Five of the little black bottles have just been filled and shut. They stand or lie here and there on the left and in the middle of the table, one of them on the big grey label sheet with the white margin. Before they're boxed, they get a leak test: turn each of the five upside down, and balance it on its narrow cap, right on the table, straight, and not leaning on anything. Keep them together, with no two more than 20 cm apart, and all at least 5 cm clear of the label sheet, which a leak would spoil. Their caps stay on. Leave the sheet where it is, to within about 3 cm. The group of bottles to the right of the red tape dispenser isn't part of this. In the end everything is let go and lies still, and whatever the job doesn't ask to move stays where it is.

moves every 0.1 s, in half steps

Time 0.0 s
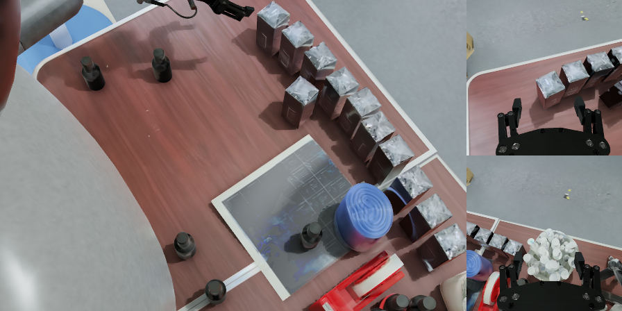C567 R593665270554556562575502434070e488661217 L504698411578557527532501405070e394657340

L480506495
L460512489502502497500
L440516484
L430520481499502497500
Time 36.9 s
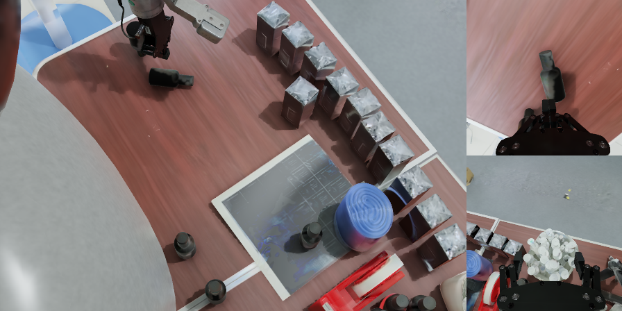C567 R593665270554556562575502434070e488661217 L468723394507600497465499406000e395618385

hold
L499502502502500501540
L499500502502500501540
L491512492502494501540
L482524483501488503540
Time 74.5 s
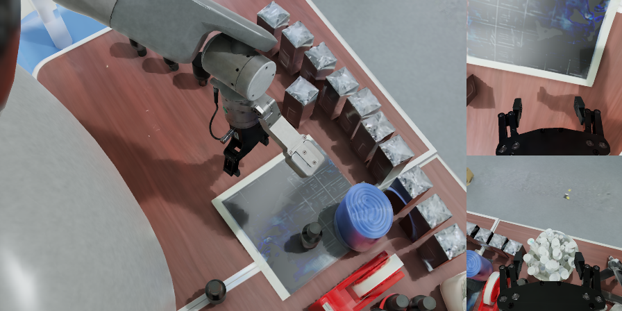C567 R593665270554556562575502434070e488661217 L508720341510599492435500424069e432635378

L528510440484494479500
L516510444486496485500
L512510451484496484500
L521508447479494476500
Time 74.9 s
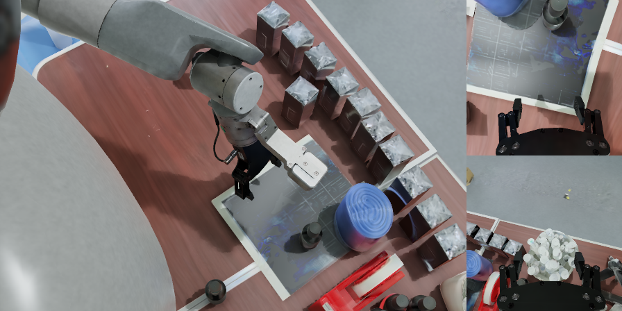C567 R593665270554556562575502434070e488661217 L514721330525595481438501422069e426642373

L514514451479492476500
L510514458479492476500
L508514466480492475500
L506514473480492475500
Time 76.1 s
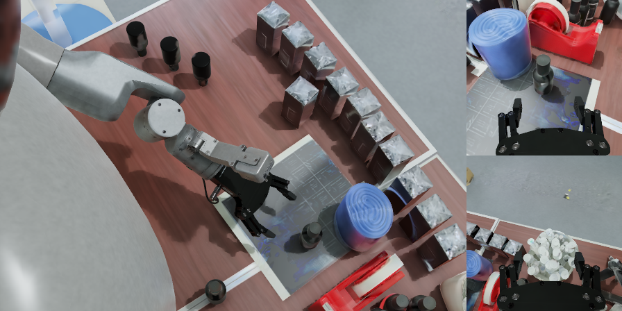C567 R593665270554556562575502434070e488661217 L521725316575551458451501413069e405651361

L506510497487494479500
L506512497491494483500
L506508497494496490500
L503506499
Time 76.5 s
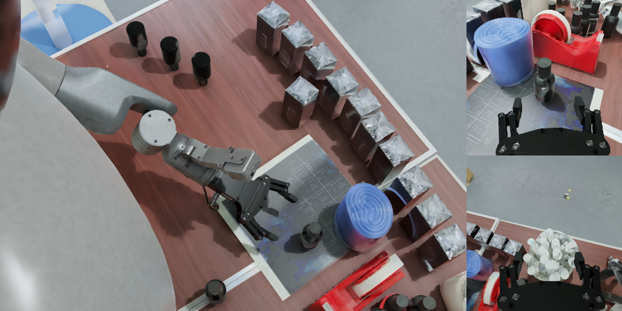C567 R593665270554556562575502434070e488661217 L522726316582538457454500411069e406654356

hold
hold
hold
L515508495
L528516488
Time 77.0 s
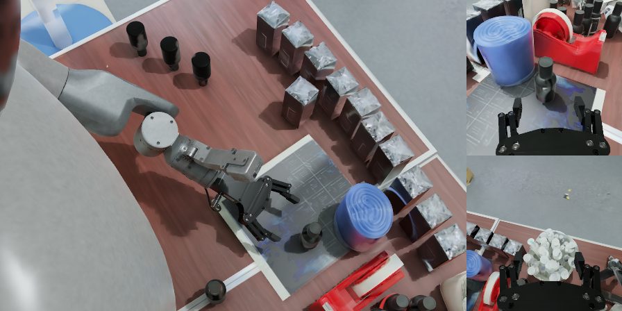C567 R593665270554556562575502434070e488661217 L524727315582538458454500411069e408655355

L539518481
L542522478
L539520481
L533516482
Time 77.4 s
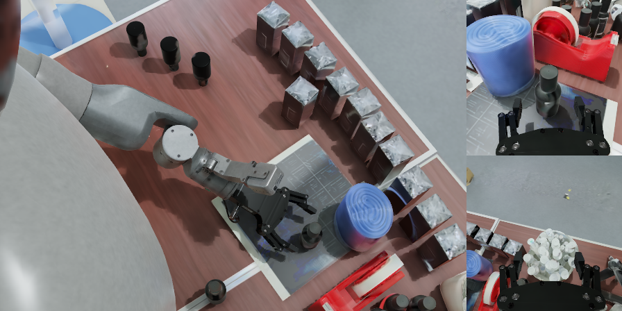C567 R593665270554556562575502434070e488661217 L532732312582537458454500411069e416658350

L524512486502500501487
L516508488500502500487
L510506494500500500491
L509506496
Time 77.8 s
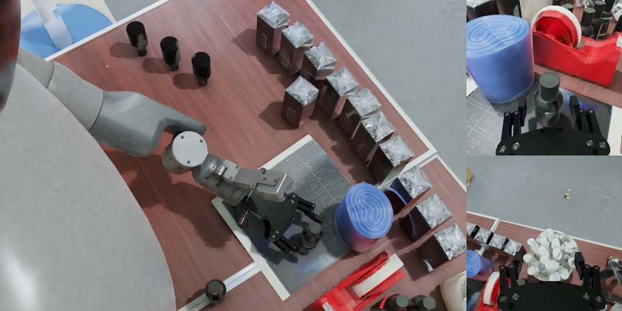C567 R593665270554556562575502434070e488661217 L535733310582538457454500411057e419658348

L506504497500500500460
L503500499500500500460
L501500498500502500460
L501500498500500500468
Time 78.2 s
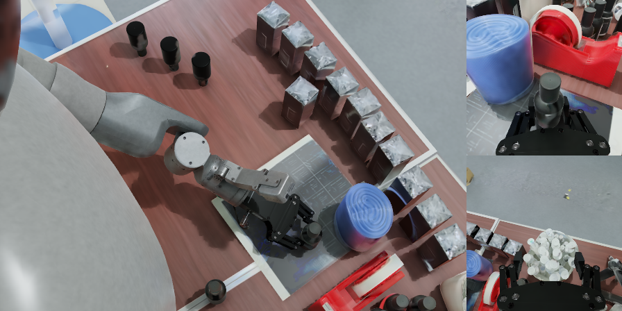C567 R593665270554556562575502434070e488661217 L535734310582538457454500411033e420659348

L500500500500500500468
L498500499500500500468
L499478497502500501490
L500456500504498505490
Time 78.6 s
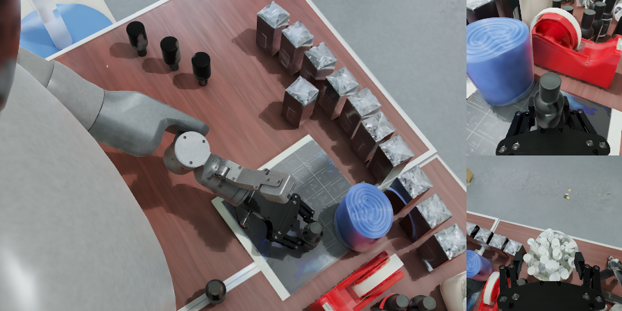C567 R593665270554556562575502434070e488661217 L535731309582540458454500411033e419658349

L500466500
L499488502
L500500504
L500500504
L500500504
L502500504
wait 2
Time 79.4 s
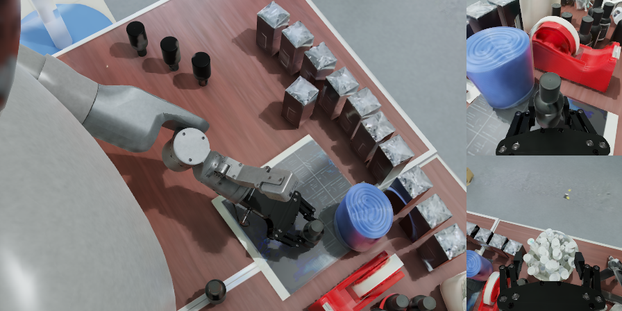C567 R593665270554556562575502434070e488661217 L535729309582540459455500411033e416657351

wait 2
L484470512505494512490
L466444522511486525490
L449454528511488525490
L439480530508490523490
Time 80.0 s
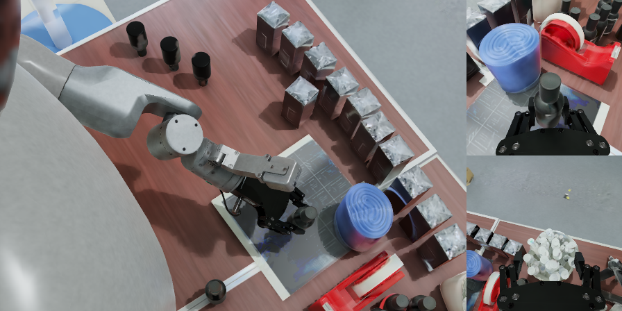C567 R593665270554556562575502434070e488661217 L528721315577556469463500407033e407654357

L444496530508492518490
L444498530508492518490
L438500536508490523490
L445498531507490520490
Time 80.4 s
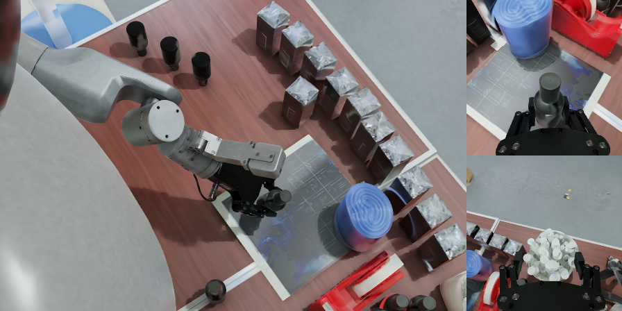C567 R593665270554556562575502434070e488661217 L518721321570567477469500405033e400650360

L446500529506490522490e468488500
L440502532505490524490
L446500529505490519490
L444500530506490522490
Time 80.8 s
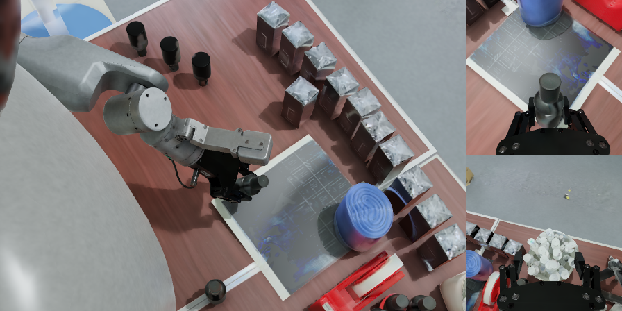C567 R593665270554556562575502434070e488661217 L506721329559580487477500403033e394647361

L440500532504490525490
L448500530504492521490
L447500532504490521490
L439500534503490523490
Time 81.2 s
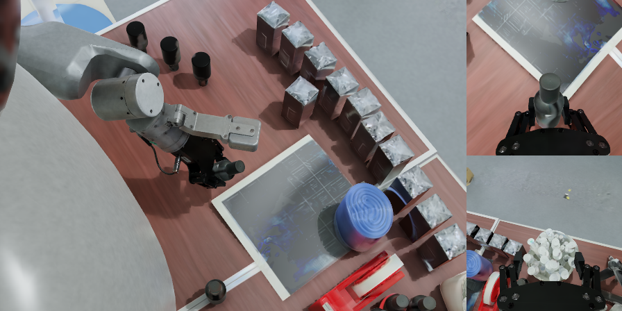C567 R593665270554556562575502434070e488661217 L494721336545589493484500401033e390645361

L447500532502492520490
L445502531503490523490
L439500534502488524490
L449500528502490520490
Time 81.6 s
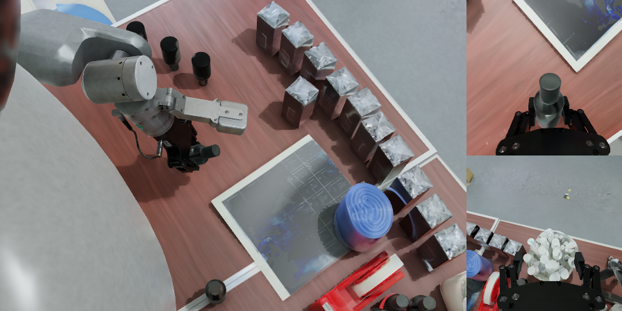C567 R593665270554556562575502434070e488661217 L482722343530595498492500400033e387643361

L448502530501490522490
L441500531499490525490e501472535
L449500533502492520490e505462551
L448500542504494521490
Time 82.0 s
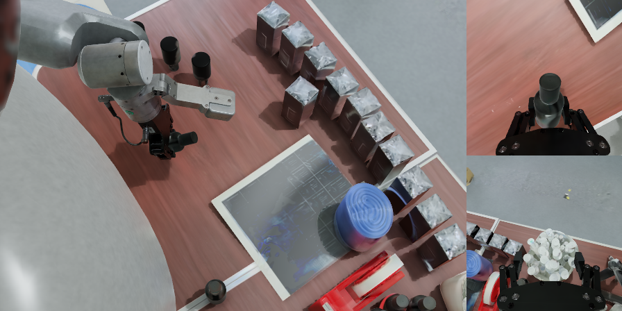C567 R593665270554556562575502434070e488661217 L473722348517599499499500400033e387640365

L440502540502490524490
L448502539503492523490
L447504536500492523490e509462540
L441504542499490525490
